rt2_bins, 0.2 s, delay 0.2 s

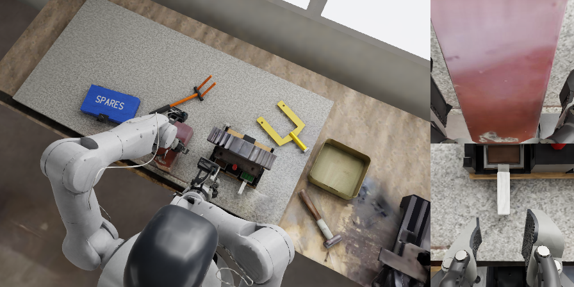R 348 44 65, 64 0 -77, 0 -100 0, 42. L 411 236 45, 14 0 -99, 0 -100 0, 112. Camera 156 -79 1262, 26 14 -96, 46 -89 0

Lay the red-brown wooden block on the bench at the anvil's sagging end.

0 128 128 128 128 128 128 167 128 128 128 128 128 128 105
